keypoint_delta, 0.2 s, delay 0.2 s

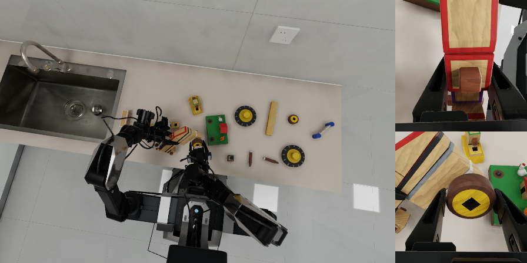R -6 792 90, -13 43 89, 99 1 14, 51. L -110 824 114, 85 51 -13, 12 -44 -89, 31. Camera 950, -1 98 19, 100 1 0

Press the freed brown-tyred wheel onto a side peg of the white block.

R500503505541501504460500493 L500500500496514529504486473
